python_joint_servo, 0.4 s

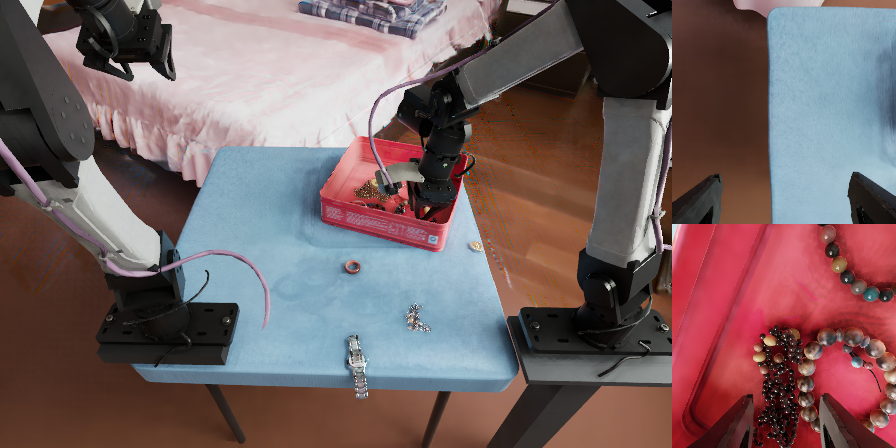R joints 36 108 64 -42 -10 -61, 256 -87 41, -4 19 -98, 99 13 -1, 34. L joints 12 73 88 -77 6 11, 275 352 311, 46 -1 -89, 0 -100 0, 63. Camera -322 33 562, 72 5 -69, 4 -100 -3
right.servo_j([0.628, 1.877, 1.115, -0.726, -0.171, -1.064])
right.gripper.move(0.034)
left.servo_j([0.210, 1.280, 1.528, -1.343, 0.100, 0.189])
left.gripper.move(0.063)

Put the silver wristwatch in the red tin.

right.servo_j([0.629, 1.850, 1.141, -0.796, -0.170, -1.061])
left.gripper.move(0.064)
